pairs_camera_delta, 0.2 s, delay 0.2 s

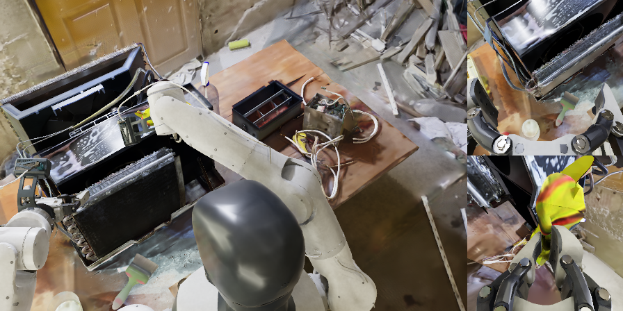R -176 -97 1169, -18 0 98, -26 -96 -4, 9. L -405 87 1037, -2 -35 94, 100 -2 1, 126. Camera 1341, -1 -57 -82

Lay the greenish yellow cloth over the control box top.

R: position x=+11 y=-8 z=-10 rotation rx=+2.1 ry=-0.9 rz=-0.1 grip=-9
